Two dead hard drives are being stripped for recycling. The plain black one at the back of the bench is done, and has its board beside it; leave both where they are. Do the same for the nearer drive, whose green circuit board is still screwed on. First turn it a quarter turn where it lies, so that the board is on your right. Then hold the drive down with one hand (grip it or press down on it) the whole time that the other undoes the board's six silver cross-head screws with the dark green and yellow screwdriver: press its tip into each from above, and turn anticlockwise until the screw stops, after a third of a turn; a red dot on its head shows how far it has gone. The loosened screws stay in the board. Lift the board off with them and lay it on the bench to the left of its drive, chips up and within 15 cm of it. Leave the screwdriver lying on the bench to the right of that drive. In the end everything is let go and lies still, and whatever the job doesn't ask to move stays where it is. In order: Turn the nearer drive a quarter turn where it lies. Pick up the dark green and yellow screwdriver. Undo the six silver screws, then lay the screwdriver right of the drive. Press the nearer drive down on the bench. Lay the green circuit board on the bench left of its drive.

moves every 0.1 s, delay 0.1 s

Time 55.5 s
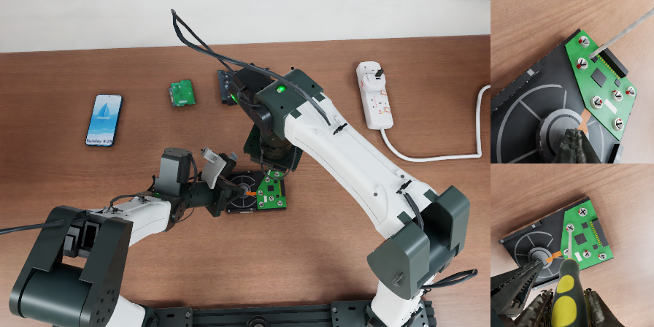C569 R511661312499600502592502462019 L494689306581554523554448434000

R500497502500503501490 L486527494493494510500
R500497503 L486527495493494510500
R500497503 L486527494492494510500
R500497502 L486527494493494511500
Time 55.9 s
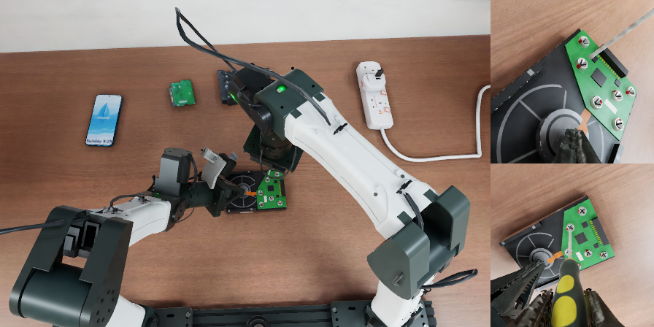C569 R511661312499600502591502459019 L494689306581554523554448434000

R499498502 L486527495493494510500
L486527495493494510500
L486527495493494510500
L486527494493494510500
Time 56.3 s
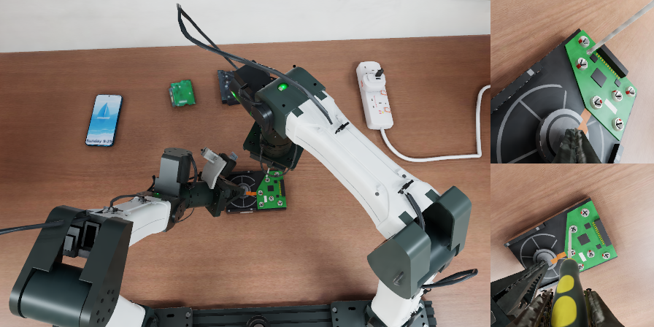C569 R511660313498600503591503459019 L494689306581554523554448434000

L486527494493494510500
L486527494493494510500
L486527494493494510500
L486527494493494510500
R500502500 L486527494493494510500
R500504500 L486527494492494510500
R501508499498500498490 L486527494493494510500
R501512499497500497490 L486527495493494510500
R501515499496500497490 L486527494493494510500
R501514500496500497490 L486527495493494510500
R501512499497500497490 L486527494493494510500
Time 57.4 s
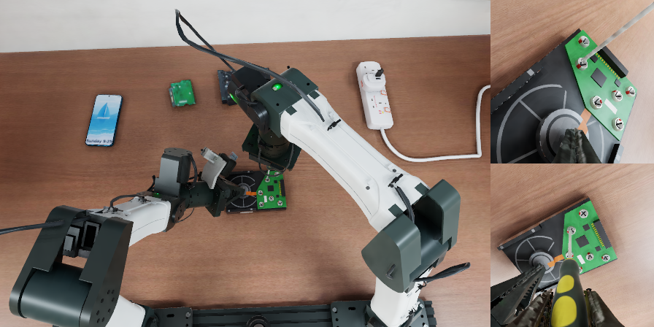C569 R511664313500600500591500458019 L494689306581554523554448434000

R500512500497500498490 L486527494493494510500
R501514499497520497490 L486527494493494510500
R501518498496540496490 L486527494493494511500
R504524496496556493490 L486527495493494511500
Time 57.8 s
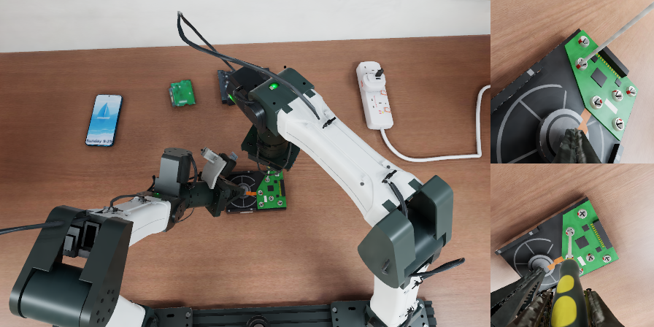C569 R510665313501600498587498451019 L494689306581554523554448434000

R506530494495564491490 L486527495493494510500
R506529494494548492490 L486527495493494510500
R506529493494530492490 L486527494493494510500
R507529493493515493490 L486527494493494510500
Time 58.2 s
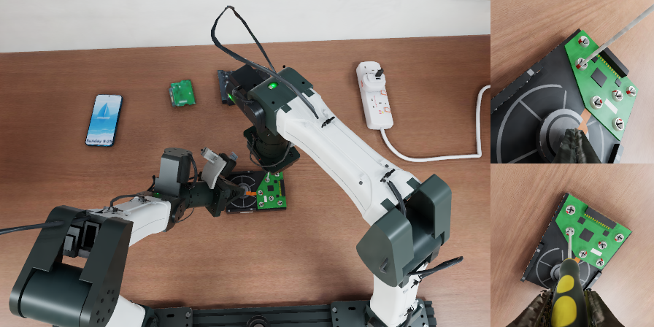C569 R510665313501600498552498415019 L494689306581554523554448434000

R507528493493508493490 L486527494493494510500
R507529493493504493490 L486527494493494510500
R507529493493503493490 L486527494493494510500
R507529493493502493490 L486527494493494510500
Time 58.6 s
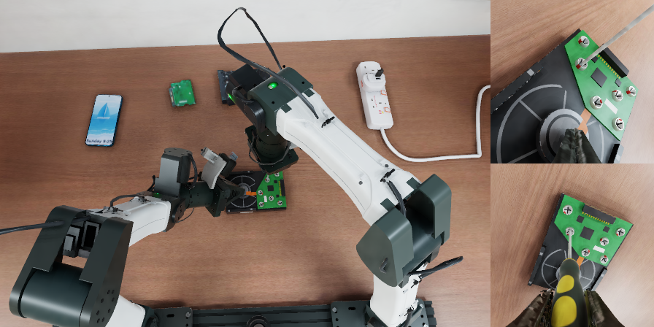C569 R510665313501600498544498410019 L494689306581554523554448434000

R507529493493501493490 L486527494493494510500
R507529493492476494490 L486527494493494510500
R507529493491451495490 L486527494493494510500
R507529493491429496490 L486527494493494510500
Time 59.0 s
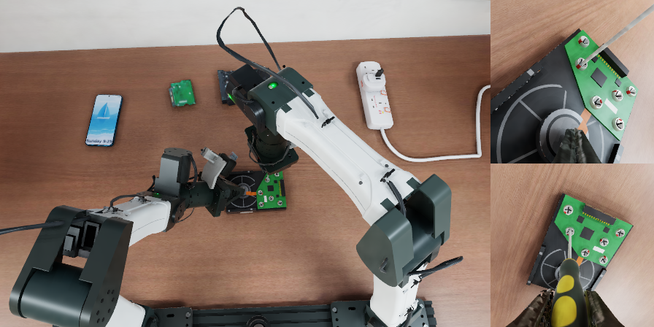C569 R510665313501600498551498414019 L494689306581554523554448434000

R507529494491418497490 L486527494493494510500
R506529493490413497490 L486527494493494510500
R506529493490410498490 L486527494493494510500
R505528493490409498490 L486527494493494510500
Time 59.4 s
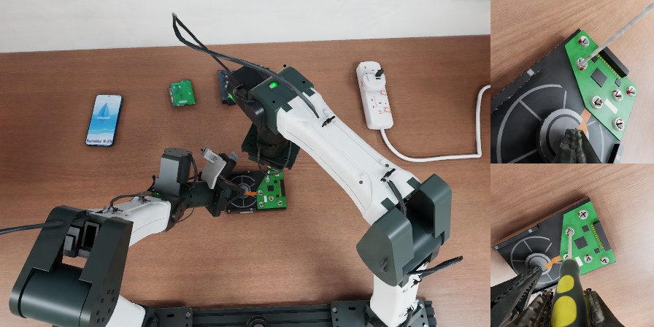C569 R511665313501600498596498471019 L494689306581554523554448434000

R505529493490408498490 L486527494493494510500
R504529493490408498490 L486527494492494510500
R504529493490408498490 L486527494493494510500
R504529492489408498490 L486527495493494510500
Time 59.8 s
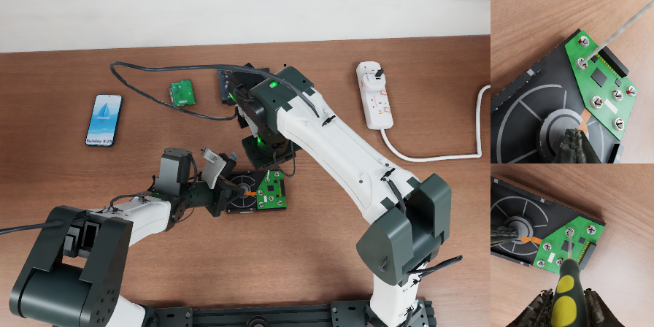C569 R511665314502600498584500554019 L494689306581554523554448434000

R504529492489408498490 L486527494493494510500
R502509494496432499490 L486527494493494510500
R501490495502457502490 L486527494493494510500
R502478494505477504490 L486527494493494510500
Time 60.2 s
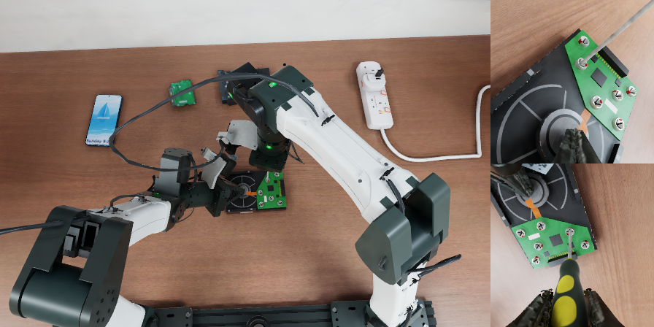C569 R510665315502600498524501597019 L494689306581554523554448434000

R502467493508487506490 L486527494493494510500
R503470493508503505490 L486527495493494510500
R503479492506517504490 L486527494493494510500
R507490494503541504490 L486527494493494510500
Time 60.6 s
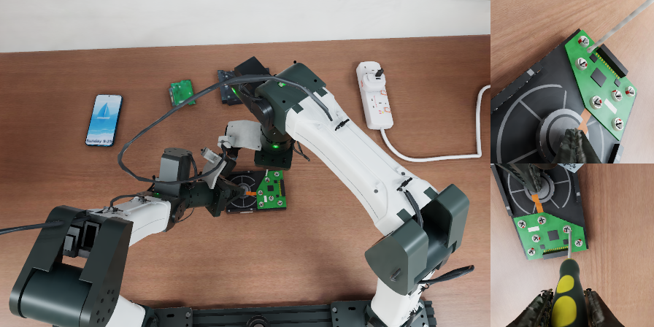C569 R510659315498600504515497599019 L494689306581554523554448434000

R511497496501561504490 L486527494493494510500
R514497499500575506490 L486527494493494510500
R517495502500582507490 L486527494493494510500
R518493505499586507490 L486527494493494510500
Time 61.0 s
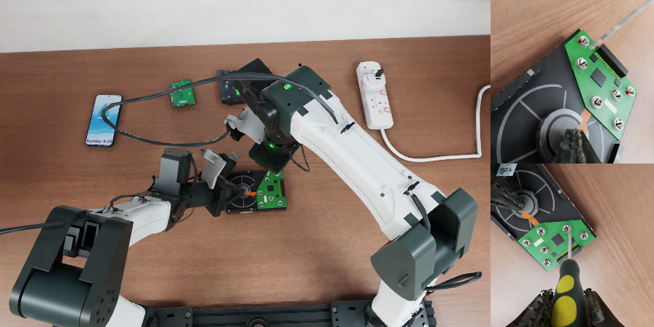C569 R513659315498600504565498576019 L494689306581554523554448434000

R516493504498587507490 L486527494493494511500
R509497502497587506490 L486527494493494510500
R502500501496587505490 L486527495493494510500
R499502499497563503490 L486527494493494510500
